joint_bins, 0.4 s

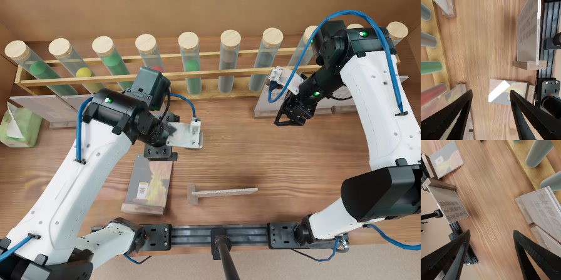R joints 5 104 102 -91 -21 -56, 315 -169 229, -7 35 -93, 85 -46 -24, 71. L joints -23 83 77 -77 14 71, 235 114 216, 4 -27 -96, -100 5 -6, 60. Camera 62 27 786, 31 -1 -95, -2 -100 0

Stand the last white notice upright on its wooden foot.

133 130 116 128 126 159 197 75 128 124 124 110 74 165
